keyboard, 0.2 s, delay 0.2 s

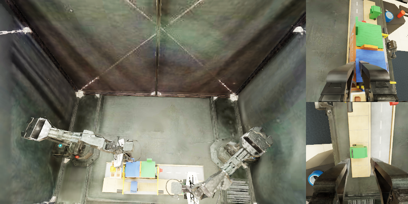R 160 1019 3, -26 96 2, 4 -1 100, 35. L -119 1052 153, 63 74 -22, -3 -26 -97, 6. Camera 1240, 0 90 44, 100 0 0

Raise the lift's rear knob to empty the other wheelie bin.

L> d9 w1 x6
